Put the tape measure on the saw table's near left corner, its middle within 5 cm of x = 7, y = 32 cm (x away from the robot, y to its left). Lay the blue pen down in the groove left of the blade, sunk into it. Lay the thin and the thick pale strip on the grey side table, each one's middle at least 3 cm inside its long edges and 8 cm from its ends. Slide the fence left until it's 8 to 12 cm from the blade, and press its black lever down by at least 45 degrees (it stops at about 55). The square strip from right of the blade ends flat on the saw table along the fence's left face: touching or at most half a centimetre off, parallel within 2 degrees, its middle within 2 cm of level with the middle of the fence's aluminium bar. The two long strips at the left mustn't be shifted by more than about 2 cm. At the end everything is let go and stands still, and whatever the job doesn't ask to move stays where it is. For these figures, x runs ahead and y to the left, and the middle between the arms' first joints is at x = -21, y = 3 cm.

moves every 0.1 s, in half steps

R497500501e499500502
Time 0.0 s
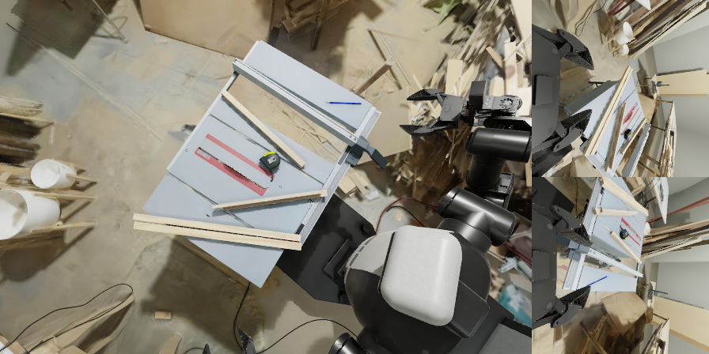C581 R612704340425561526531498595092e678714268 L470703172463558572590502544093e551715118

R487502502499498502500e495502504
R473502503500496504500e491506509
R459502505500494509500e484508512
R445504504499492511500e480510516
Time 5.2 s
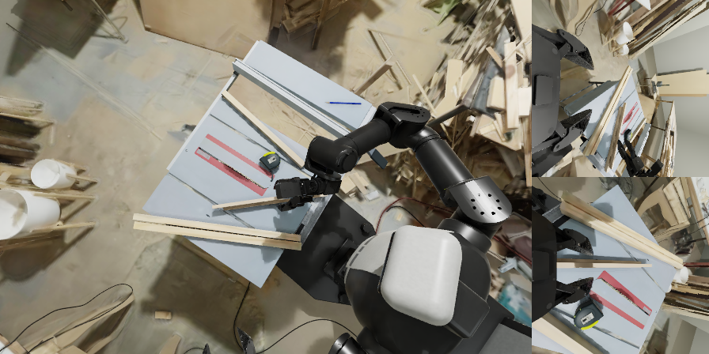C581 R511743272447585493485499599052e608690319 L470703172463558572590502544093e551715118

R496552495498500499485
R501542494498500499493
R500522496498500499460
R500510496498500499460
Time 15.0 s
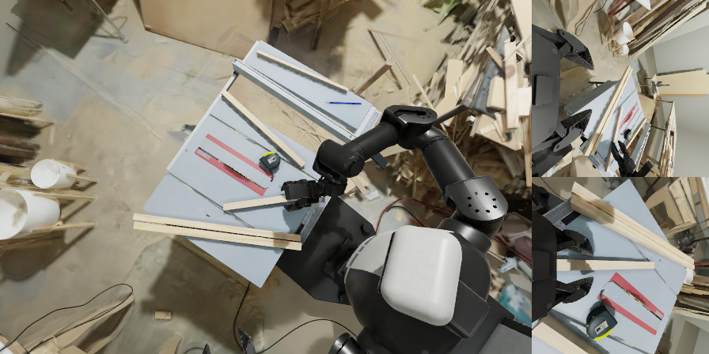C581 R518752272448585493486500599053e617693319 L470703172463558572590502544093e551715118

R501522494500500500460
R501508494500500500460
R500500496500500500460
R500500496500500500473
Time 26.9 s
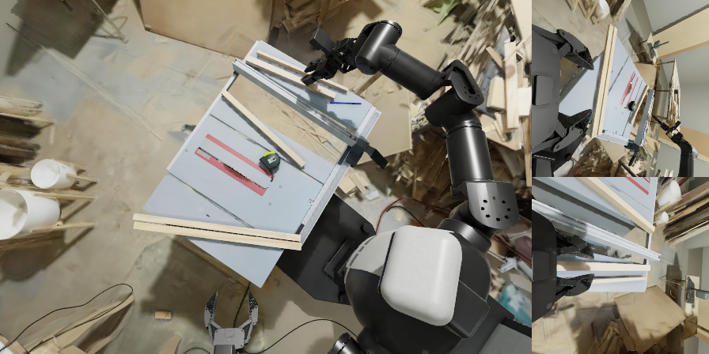C581 R540741394451585520539500592037e630669329 L479711204500560580600502498093e537711118

R563480477501488498500 L534532624496554498500
R569496474499488497500 L534532624496554498500
R574508474499488497500 L534532624496552498500e391462536
R571512471499488497500 L535532622496548500500e392462550
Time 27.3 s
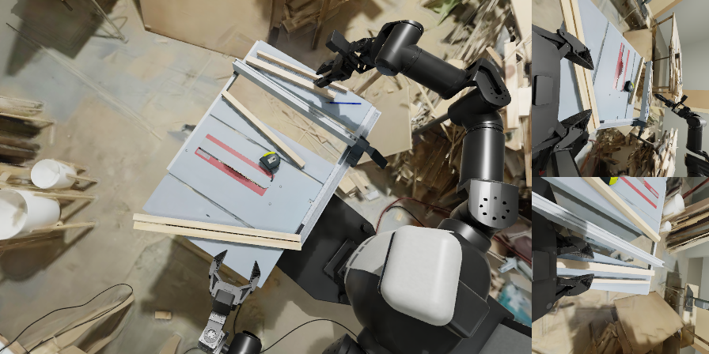C581 R552738389449585516530500595037e645666328 L486716229529561574593502462093e518707125

R575512473500488496500 L532534620495544502500
R571512471500488496500 L534534621495542502500
R573512472500488496500 L534534621492540502500
R575512471499488497495 L534532624491536504500
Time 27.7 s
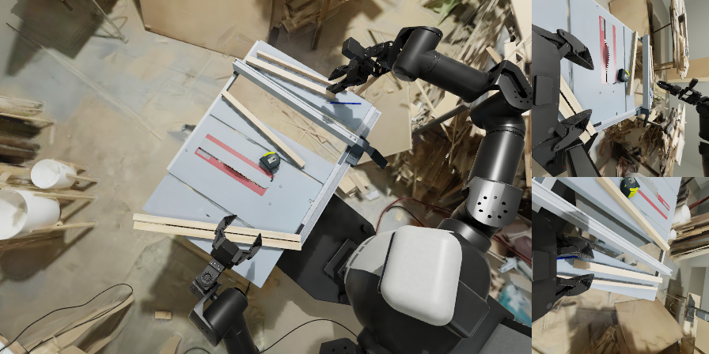C581 R565739383449585511521500598037e658663325 L491723253547565560578501438093e501702144

R575512473499488497495 L537530628493532505500
R576512474500488496500 L538528626493528505500
R573512472500488496500 L536528625492526507500
R572512473500490496500 L536528625493524508500
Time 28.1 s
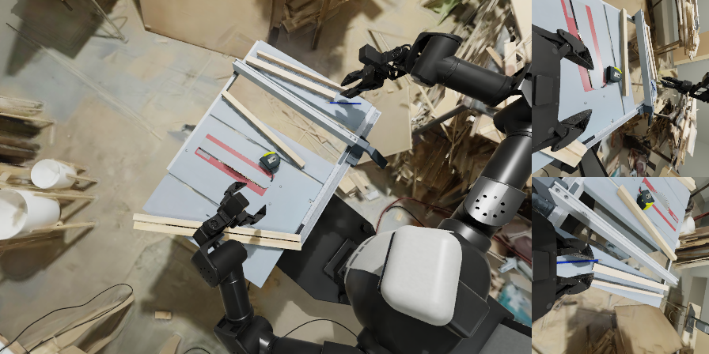C581 R578739377449586506512500599033e669659319 L498729278554570547565501424093e496701171

R569512474500490496500 L536528625492524510500
R561510477499490497500 L535530620491522509500
R555510480499492497500 L532526616492520507500
R543510485499494497500 L523522590493516505500
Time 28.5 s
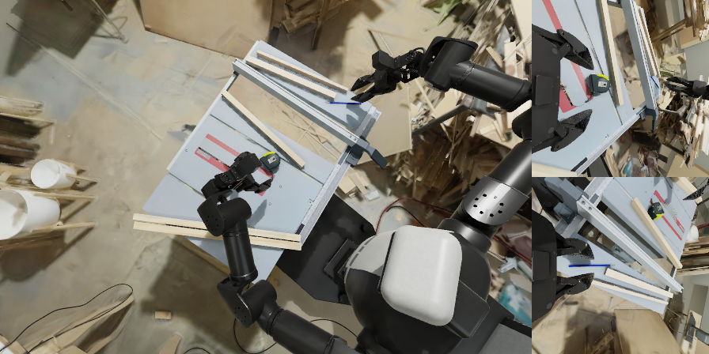C581 R587740373449586503506500600033e675655315 L503734299556575537554501416093e498695196

R534510489 L518516567494512506500e517446585
R522508494 L507510533496506503500e505464541
R513506498 L499504511
R507504499 L497504501
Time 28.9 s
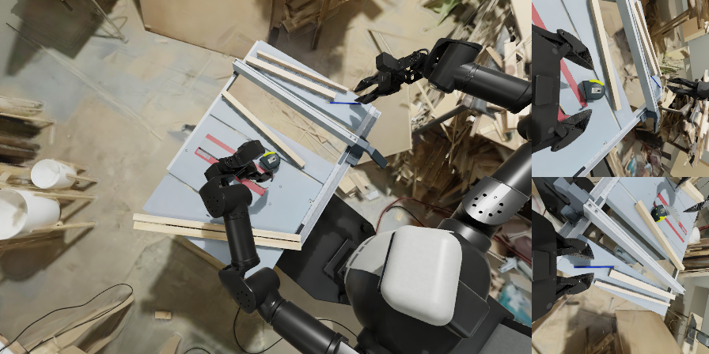C581 R590740372449586502504500600033e677654313 L505736308556576532550500413093e500689206

R507504499
R507506499
R507506499
R507504499
R507504499
R507504499
R508504502
R508504502
R508504502
R506506501
R506506501
R506504501
R506504501
R506504501
R506504501
R506504501
R504502500
hold
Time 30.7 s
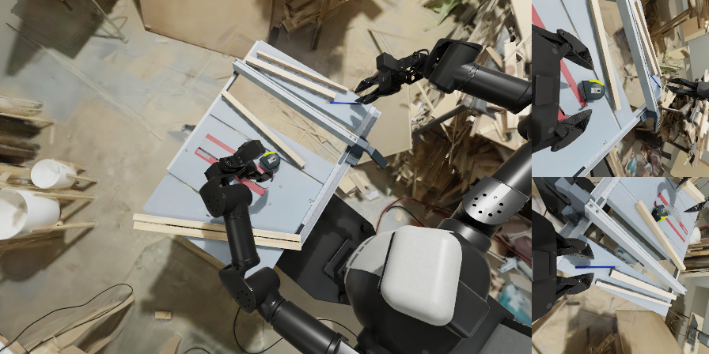C581 R591741372450586502504500600033e677654314 L505736308556577532550500413093e500689207

hold
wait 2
R487526502 L509526505500506500500
R475550504 L518554508500512500500
R467566498 L524572511497512501500
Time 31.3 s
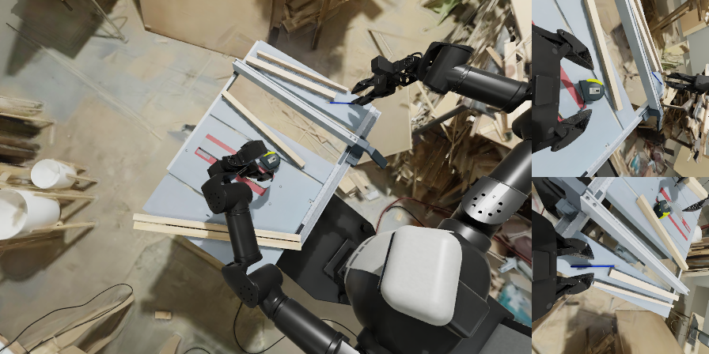C581 R588747373450586503505499600033e675656315 L508742309557576529544501410093e503689210

R470564500 L522576510497512501500
R482552499 L513560505498508499500
R491542500 L504546502
R497522501501500498468 L497524501500498500460
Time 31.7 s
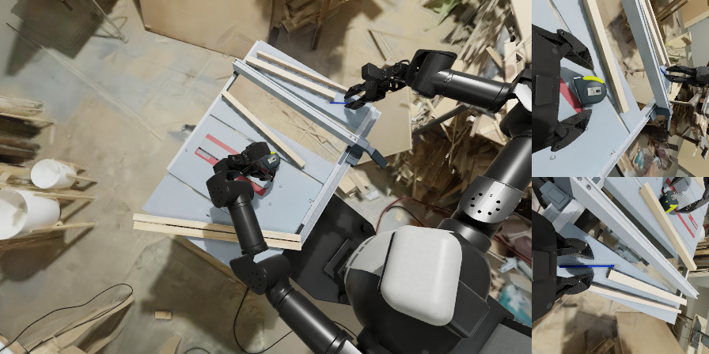C581 R585755373450586503504500600033e671660318 L510753310559576526540500408093e508688216

R498510499499500497468 L500508500500498500460e495496497
R498502499500500500477 L498500499500500500460
R496498500499500502495 L491504495498500504460
R498498499499500502495 L495504497499500502460
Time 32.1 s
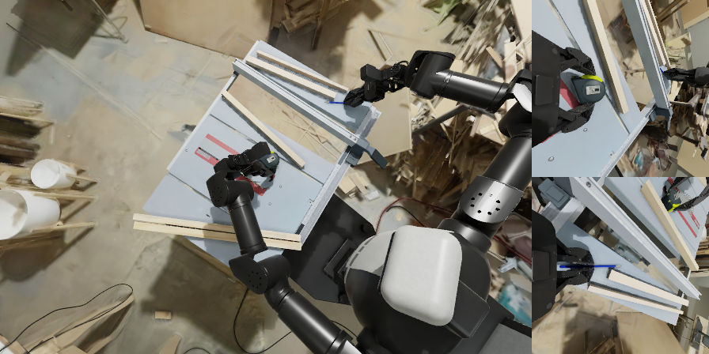C581 R585757373450587503504499600006e671660318 L510753311559576526540500408066e507688216

R498500499500500500495 L497504496499500502460
L497504496499500502460
R498478499 L491476495
R500454500 L488446493
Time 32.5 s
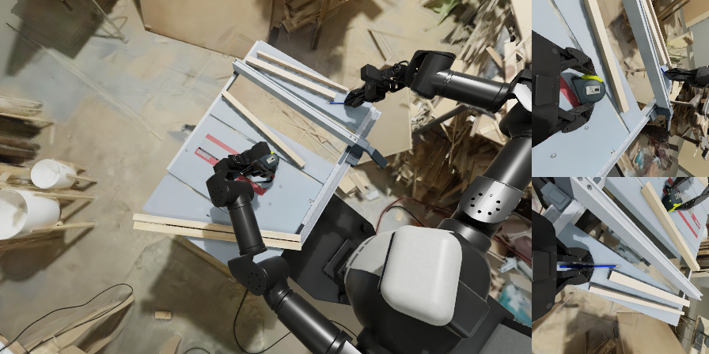C581 R585755372451587502505500600006e671660318 L510751309559577525540499409066e506687215

R495436504 L486426497
R494436503 L488424500
R495460502 L491454500
R494482503 L495480502
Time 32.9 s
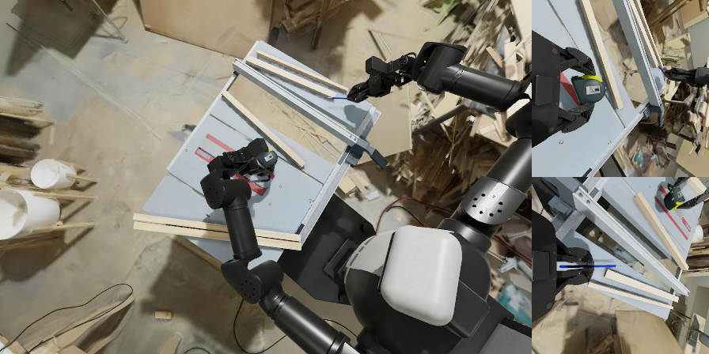C581 R585746373450587503505499600006e673657317 L508740309558577526540500408066e502685212

R497496501 L500496500
hold
R497496501 L500496500
R497496501
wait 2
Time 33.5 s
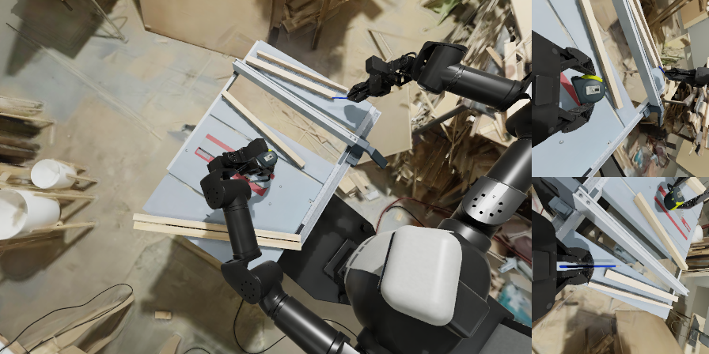C581 R585745373450587503504499600006e673657317 L508740309558577526540500408066e501685210

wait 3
R486476488498502499495 L495498468500494500490
R472450476 L490496435500490500490
R434442450500504504495 L483498395500484500490
R413452429497508505495 L485496375502478501490
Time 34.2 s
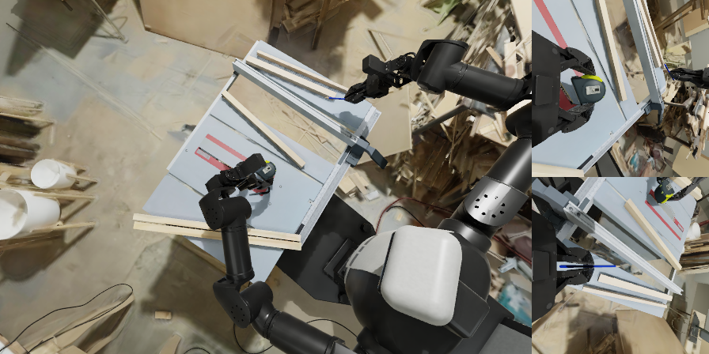C581 R578738366451587504509501600006e672657318 L506739294556577531549499413066e495691192

R399474410494506503495 L482498362502472501490
R396486411495508504495 L483500361502468501490
R397496409495510504495 L483500361502466501490
R402498409494510503495 L483500361499468502490
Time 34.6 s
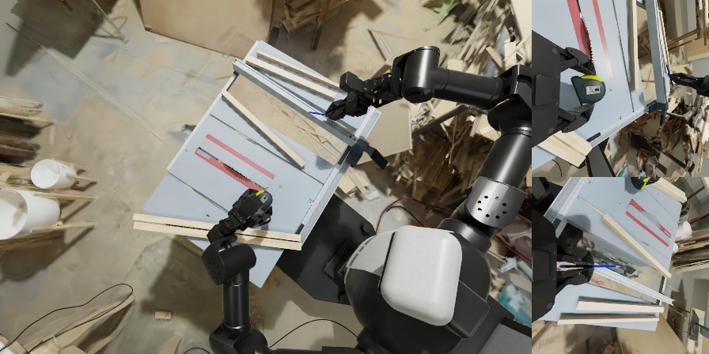C581 R557736349449586505517505598006e663660322 L502739267548576544568499427066e492695158

R400498408494508503495 L481500361499468502490
R402498409495508502495 L480500363501466503490e545472340
R401498406495510502495 L479502360499466502490e556448341
R399498410494512503495 L480502370499468502490
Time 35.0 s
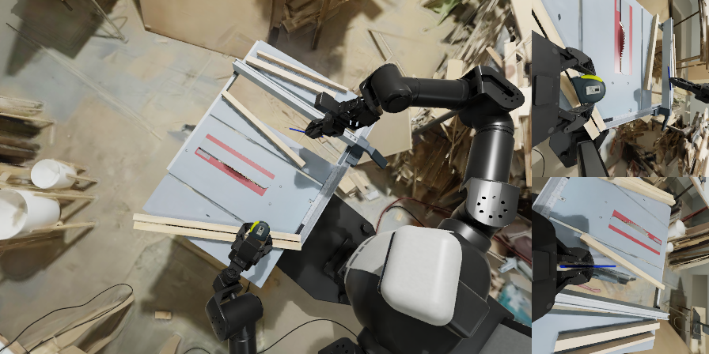C581 R537735331448585506525508596006e649667327 L499739240537576554583499445066e500688127

R441502445495506502495 L482502412498480504490
R445506442494504499495 L488502434499484502490
R466506467498506499495 L490500435499484502490
R440504435495504502495 L484502397497476501490e618554428
